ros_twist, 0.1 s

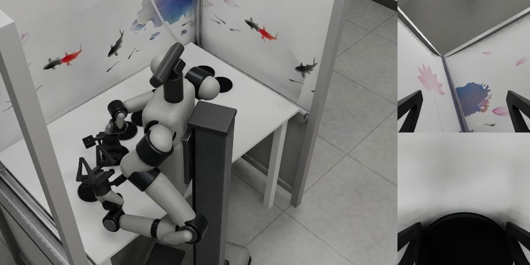R 382 -104 15, 23 21 -95, 70 -72 1, 90. L 255 164 359, 37 -35 86, -9 -94 -34, 89. Base. Camera -418 1063 1573, 23 -65 -72, -94 -33 0

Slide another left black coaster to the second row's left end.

right_twist: {linear: {x: -0.054, y: -0.065, z: 0.003}, angular: {x: -0.05, y: -0.02, z: 0.08}}
right_gripper: {position: 0.089}
left_twist: {linear: {x: 0.000, y: 0.000, z: 0.000}, angular: {x: 0.00, y: 0.00, z: 0.00}}
left_gripper: {position: 0.089}
cmd_vel: {linear: {x: 0.000, y: 0.000}, angular: {z: 0.00}}
